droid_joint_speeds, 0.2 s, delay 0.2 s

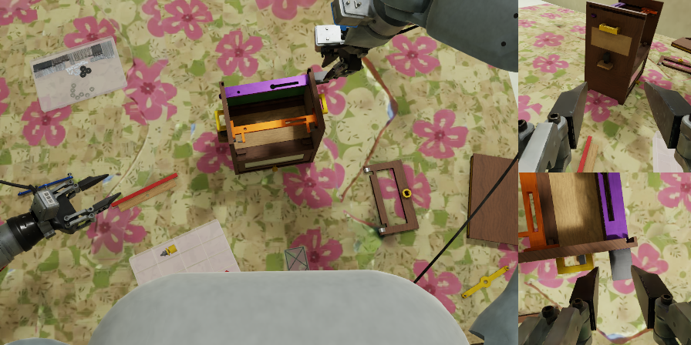R joints 34 58 -100 72 49 -12 -47, 550 -140 286, 1 31 -95, 100 7 3, 29. L joints 95 -39 -32 -80 -46 -26 60, 323 298 259, 54 -80 -25, -81 -58 12, 47. Camera 97 6 1200, 26 0 -97, -2 -100 0

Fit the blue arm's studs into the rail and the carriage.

[-0.15, -0.58, 0.26, 0.51, 0.06, -0.06, 0.38, 0.81, -0.09, 0.20, 0.04, 0.09, 0.32, 0.17, -0.15, 0.81]
